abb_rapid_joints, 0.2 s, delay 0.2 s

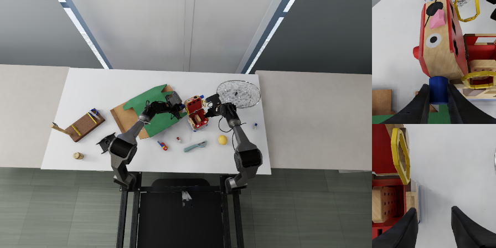R joints 14 104 -79 10 46 -24, 424 -175 145, 37 19 -91, 51 -86 2, 36. L joints -25 111 -81 -52 34 70, 431 15 164, 38 -63 -68, -86 -51 -1, 20. Camera 0 0 1108, 32 -2 -95, 3 -100 3
T_ROB_R: MoveAbsJ [14.3,104.3,-78.5,10.4,46.0,-23.9], vmax, fine, tool0;
T_ROB_R: g_MoveTo 35.9;
T_ROB_L: MoveAbsJ [-24.8,110.6,-80.6,-52.2,34.3,70.0], vmax, fine, tool0;
T_ROB_L: g_MoveTo 19.8;

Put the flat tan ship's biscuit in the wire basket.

T_ROB_R: MoveAbsJ [22.2,100.7,-75.6,6.7,48.2,-13.8], vmax, fine, tool0;
T_ROB_R: g_MoveTo 36.7;
T_ROB_L: MoveAbsJ [-25.0,110.8,-81.3,-51.0,35.3,69.2], vmax, fine, tool0;
T_ROB_L: g_MoveTo 0.0;
